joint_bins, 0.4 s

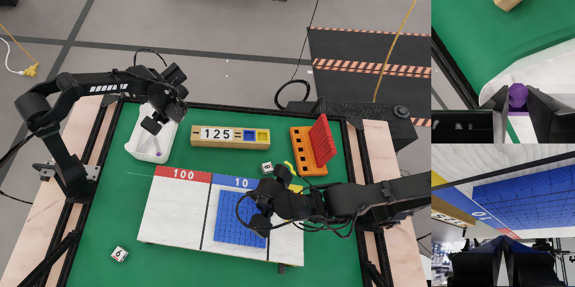R joints 12 84 50 -12 25 23, -1 -69 138, 31 70 -65, -92 39 -2, 0. L joints 46 103 71 -45 -3 77, 275 210 67, 19 -11 -98, -84 49 -22, 16. Camera -198 21 824, 45 3 -89, 9 -100 2

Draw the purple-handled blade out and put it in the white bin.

128 128 128 128 128 128 0 127 128 128 128 126 128 84
